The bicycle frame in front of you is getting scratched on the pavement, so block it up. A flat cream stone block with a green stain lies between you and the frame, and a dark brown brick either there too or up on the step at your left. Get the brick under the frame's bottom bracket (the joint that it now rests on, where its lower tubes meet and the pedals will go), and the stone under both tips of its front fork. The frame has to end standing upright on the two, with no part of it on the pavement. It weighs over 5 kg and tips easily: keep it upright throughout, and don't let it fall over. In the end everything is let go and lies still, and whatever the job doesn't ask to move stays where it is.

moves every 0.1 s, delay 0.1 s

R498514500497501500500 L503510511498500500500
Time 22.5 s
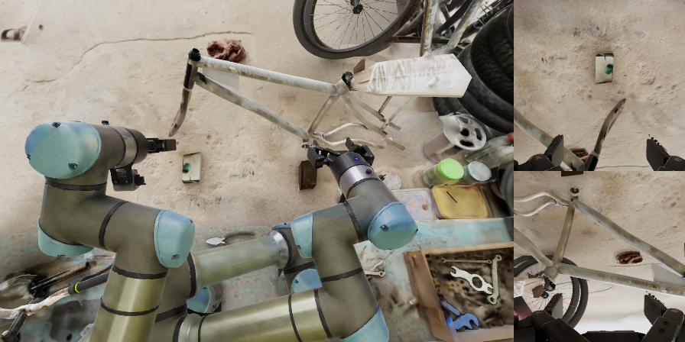C568 R553640332493555583400499492087 L435639324496587549400499493088

R496528501493501500500 L506520521497500500500
R492546501489502501500 L511534535494500500500
R492553501487502501500 L513539540493500499500
R490562501486502501500 L514547547492500499500
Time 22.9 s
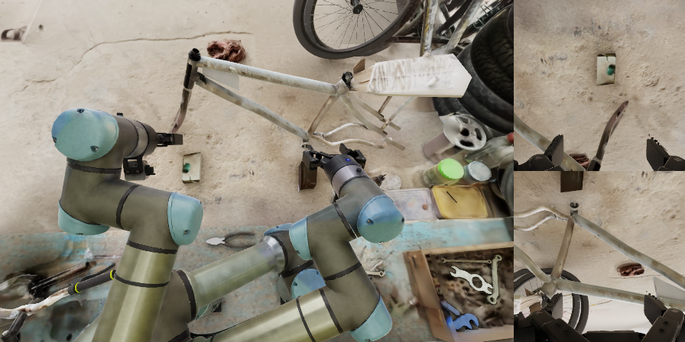C568 R551651332494562578400499494087 L437647332496589545400499493088

R490566502484502500500 L514551549492500499500
R491569503483503500500 L511559546491500500500
R493570504483503501500 L507563542490500499500
R498571507483503501500 L500568532491500499500
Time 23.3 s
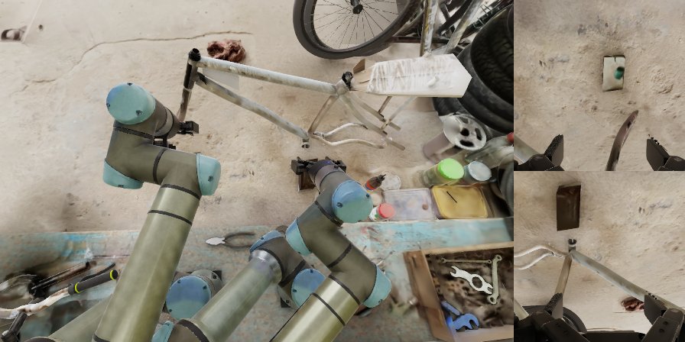C568 R548675333497577564400498498087 L442666350497593535400499493088

R501571510482503501500 L496571525491500499500
R507570513482503500500 L491573515492500500500
R511568515483503500500 L487574510491501500500
R517566519484503501500 L485575505492501500500
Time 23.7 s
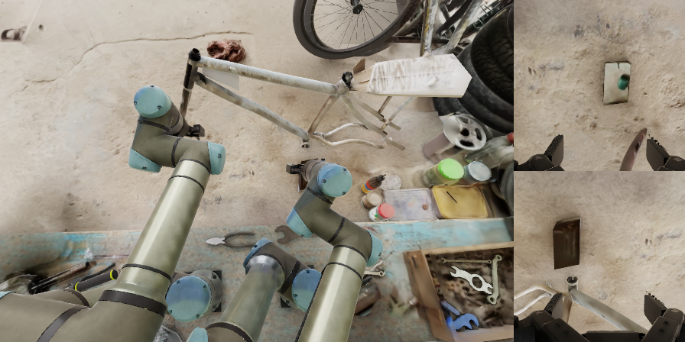C568 R549700337499589546400497502087 L440692358498597525400499493088

R519564521484503501500 L484575505492500499500
R524561524484502501500 L485575504492500499500
R525559525485502500500 L484575505491500499500
R528557527485502500500 L485574504491500500500
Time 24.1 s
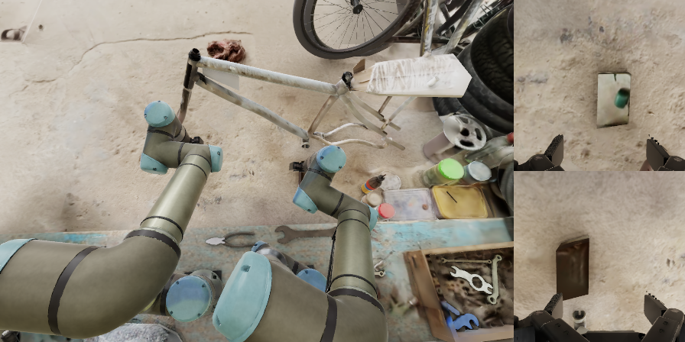C568 R556723344499596527400498506087 L434719360499599515400500494088

R527556526486503500500 L484574504492500500500
R525551524487502500500 L486566504493500499500
R522546521488502500500 L487561504494500499500
R519538518490502500500 L490549504495500499500
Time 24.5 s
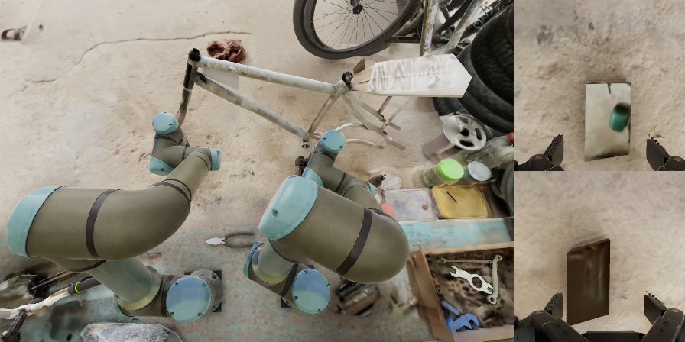C568 R564741353500599511400499509087 L429742361499600506400499494088

R516534515491502500500 L491544503495500500500
R509520508495501500500 L495524502
R504508504 L498510501
hold
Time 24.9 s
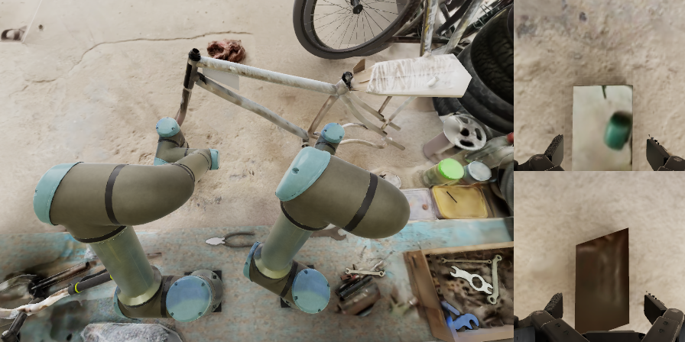C568 R570754358500600500401500511087 L426758362500600499400500494088

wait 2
R500511500 L500506500
R499522499 L500513500
R498534498 L500519499
R498536497 L500520499
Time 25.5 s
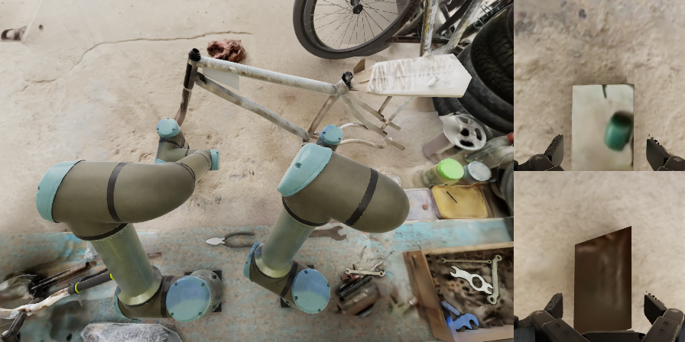C568 R570758358500600500401500511087 L426761363500600500400500494088

R499536498 L501519498
R499534498 L501518499500499500500
R499528499 L501516498
R499523499 L501514499
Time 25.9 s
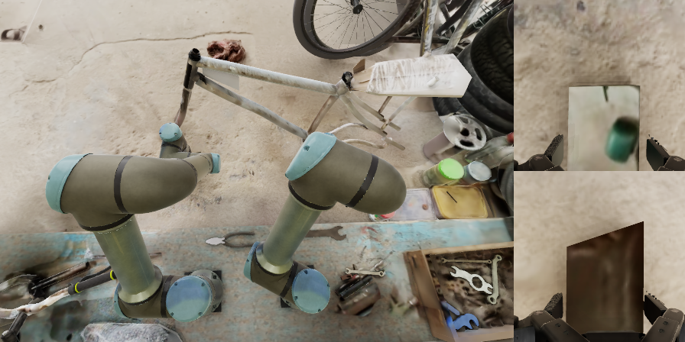C568 R570770358500600500401500511087 L426767362500600500400500493088

R499513499 L501509498
R500506499 L501505499
hold
hold
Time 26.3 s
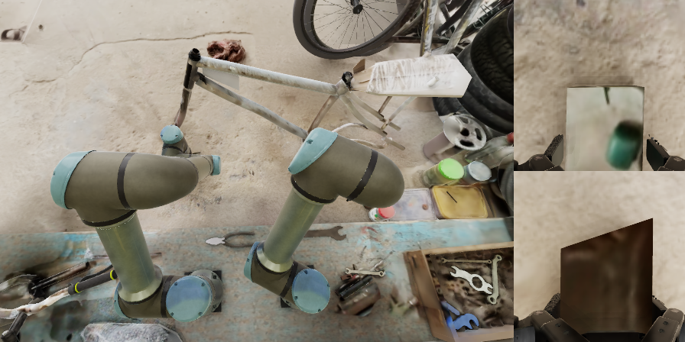C568 R570775358500600500401500511087 L426770362500600500400500493088

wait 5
R499500500500500501491 L500501499
R499500500500500500491 L501503499500499500500
R500500500500500500482 L501505499
R500499501500500500491 L500507500
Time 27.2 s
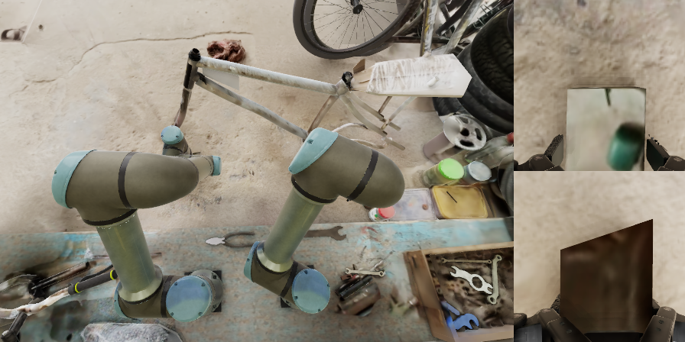C568 R570775358500600500401500511079 L426771362500600500400500492088

R500499501500500500460 L500509500
R500499501500500500460 L500510500
R500492501500500500460 L500511501
R500484501 L500511501
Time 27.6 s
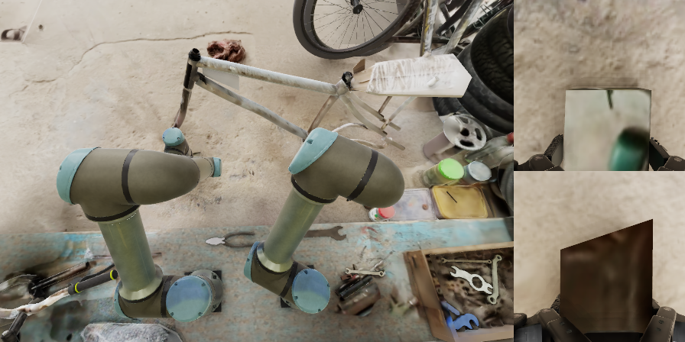C568 R570775358500600500401500511079 L426773362500600500400500492088

R502479512 L500509501
R504479524 L500507500
R506486538 L500505500
R507492543 L500504500
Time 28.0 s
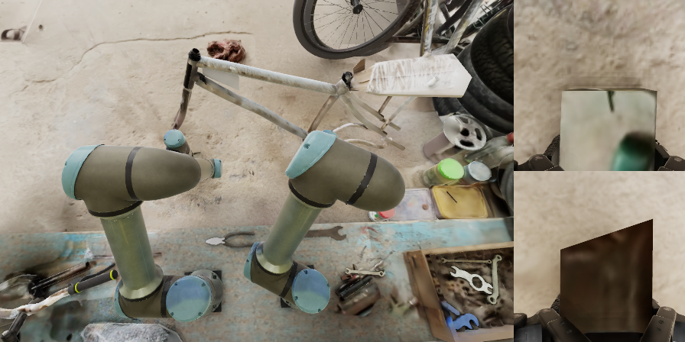C568 R570769362499600499401500511078 L426777362500600500400500492088

R506502540 L500502500
R504508531
R502513516 L500500501500500500490
R501514508 L500500501500500500490
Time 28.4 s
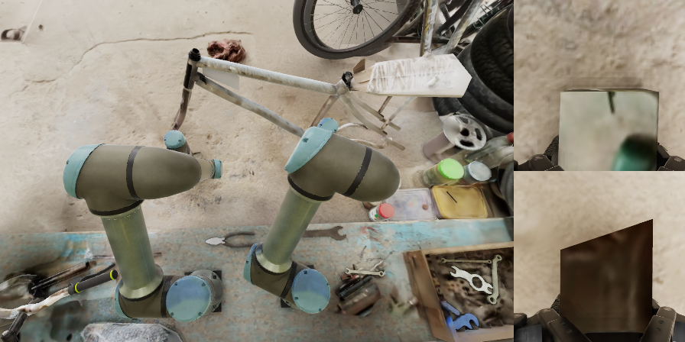C568 R572770375500600499401500511078 L426778362500600500400500492088

R500512501 L500499501500500500460
R500509502 L502499500500500499460
R501504502 L502489500500500499460
R501502502 L501480500500500499460
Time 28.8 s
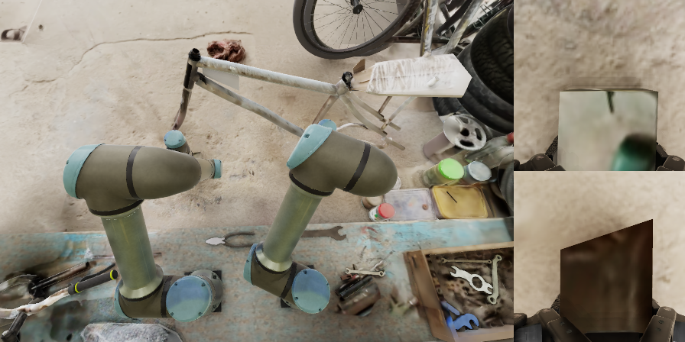C568 R572774376500600499401500511078 L426778362500600499400500492086

R501499502 L487473507500499500490
R501499502 L475475515501498500490
R501498502 L454483526501495501490
R501498502 L443491532501494501490
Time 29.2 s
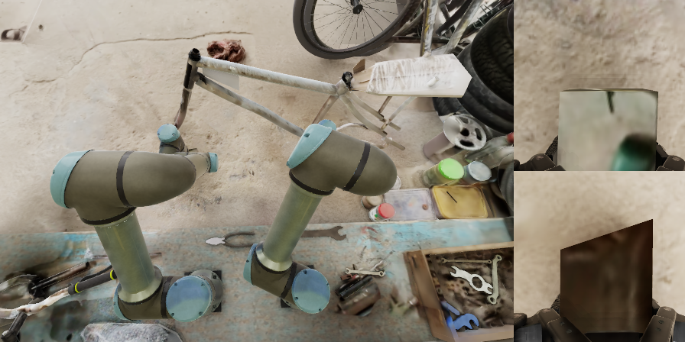C568 R572775376500600499401500511078 L421770364500600499400500490086

L437497534501494501490
L441498532500495500490
L452504525500496500490
L461509521500496500490
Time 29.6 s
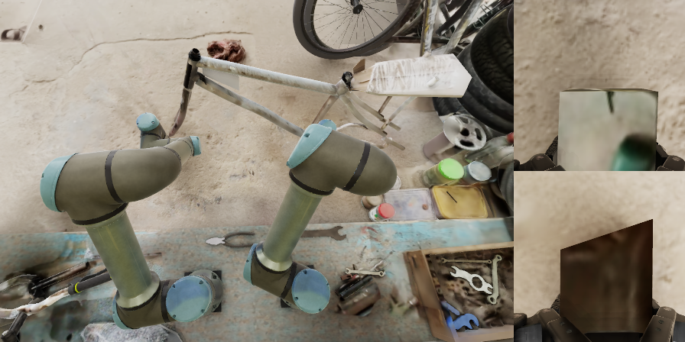C568 R572775376500600499401500511078 L400769376500600499401500483086

L479517510
L490519506
L499517501
L499512501
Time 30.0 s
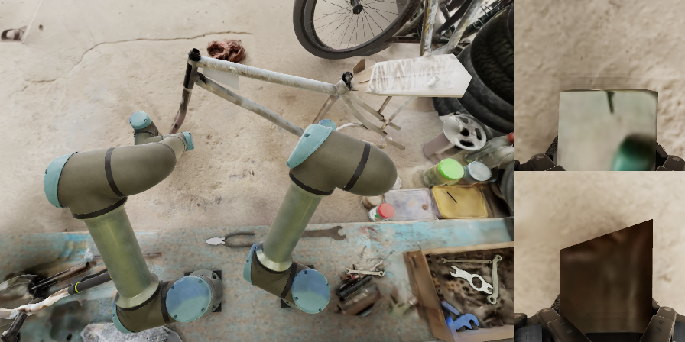C568 R572774376500600500401500511078 L392774379500600499402500480086

L499504502
L499501502
L499499502
L499499502
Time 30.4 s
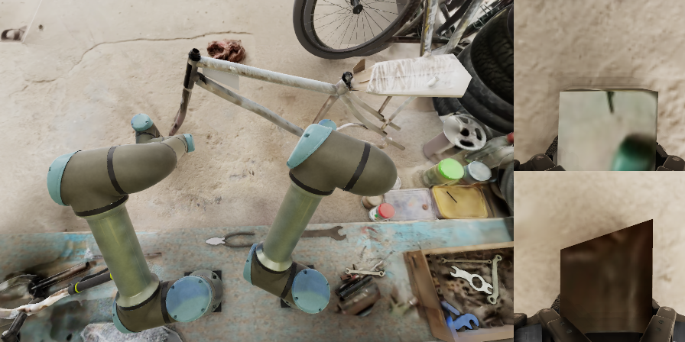C568 R572774376500600500401500511078 L392777379500600499402500480086

hold
L499498501
L499498501
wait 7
R500500500500500500514 L501500499500500500514
R500500500500500500508
R500500500500500500508
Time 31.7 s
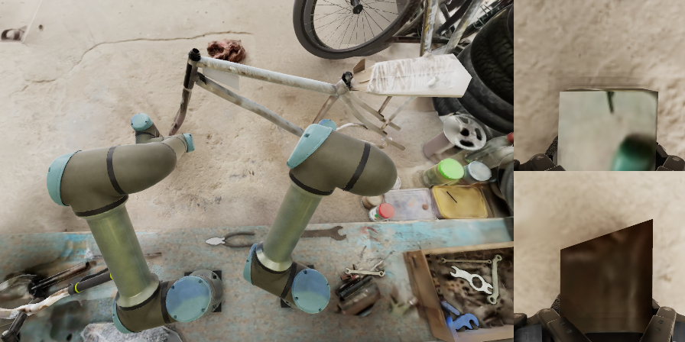C568 R572774376500600500401500511079 L392777379500600500402500480086

R500500500500500500507
R499494499 L501493499
R499487499 L501484499
R499475499 L501468499
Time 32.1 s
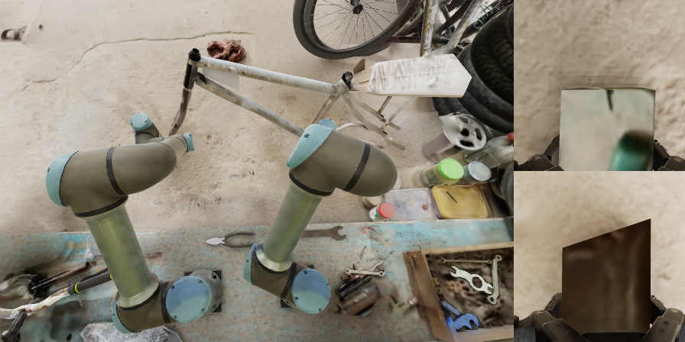C568 R572773376500600500401500511087 L392775379500600500402500480088

R499469499 L502459499
R498460499501502501500 L513447500500507502500
R498456500502503502500 L524441502501515503500
R496453500505508506500 L539437504501525506500
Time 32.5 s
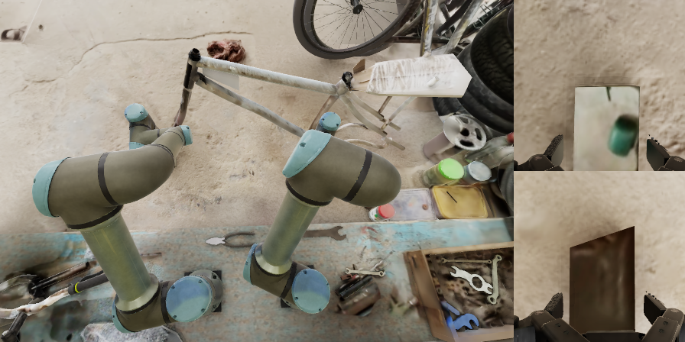C568 R572760376499600501401499512087 L395759380499600500401499485088

R495454500507512508500 L546438505502528506500
R493456501512519513500 L552438506502531507500
R493457502514522515500 L551438506502531507500
R493458502516525517500 L552439506502532508500
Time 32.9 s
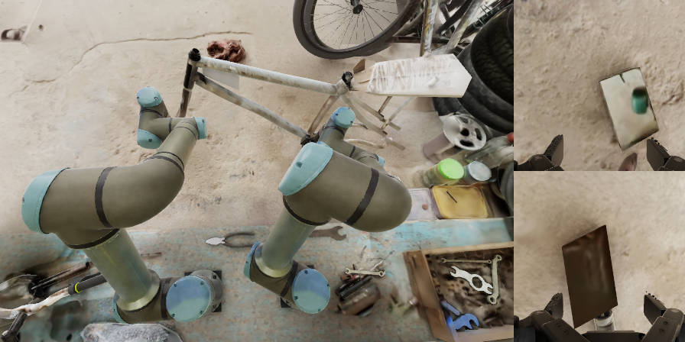C568 R570743377488598513405485528087 L411736382492600504402491520088

R492458502515525516500 L552440506502532508500
R492458502515525516500 L554441506502530507500
R492458502515524516500 L555441507501528506500
R492458502516524516500 L557442508502527506500
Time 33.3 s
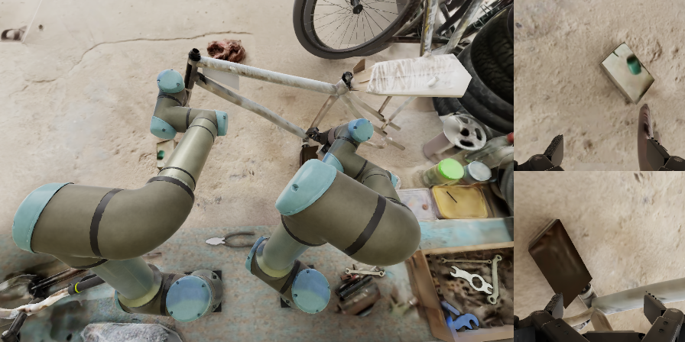C568 R567727378476590537424459550087 L430713385485598512419481555088

R492458502516524516500 L557443508502527506500
R492458502516525517500 L558445508502526506500
R493458502515525517500 L558445508501526506500
R493460504515525517500 L559445509502526507500
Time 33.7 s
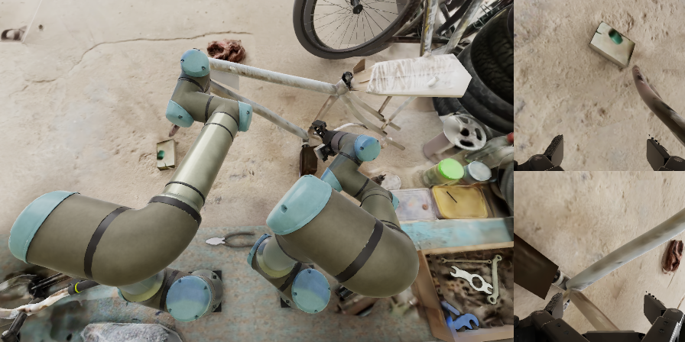C568 R565712379475574562452435559087 L451692389483597519443475578088

R494460506515524516500 L558444508502526507500
R497462513515523516500 L559445510502526506500
R499462519514522515500 L559446511501527506500
R501465529512520514500 L560457523502526506500
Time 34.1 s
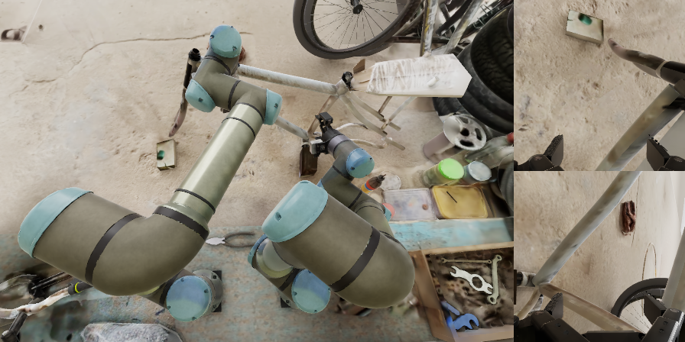C568 R563696383484556581485417554087 L473672393483595527474469592088

R503467535511518512500 L560468535501524506500
R506473541509514510500 L552486546501518504500
R507478543508511508500 L544496548500514504500
R507483539506509507500 L534505543500510503500
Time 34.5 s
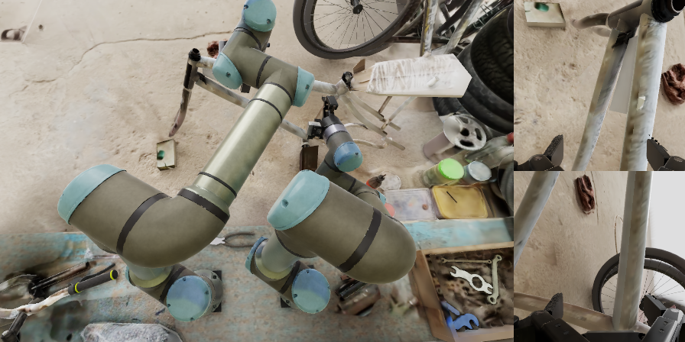C568 R565684396495542591509410542087 L493660406486593534502466594088

R506486535505508506500 L530504538500509503500
R504494520502505504500 L517504522500505501500
R502499509 L507503509
R500503500 L500503500
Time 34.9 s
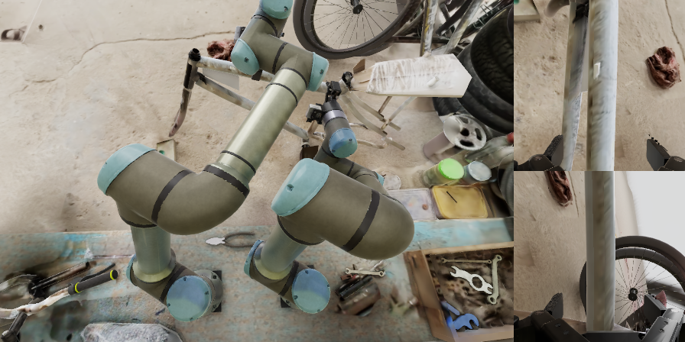C568 R566679407500537593518409536087 L502661418487593535512466593088

R499502500 L500503500
R499502500
R500502500
hold
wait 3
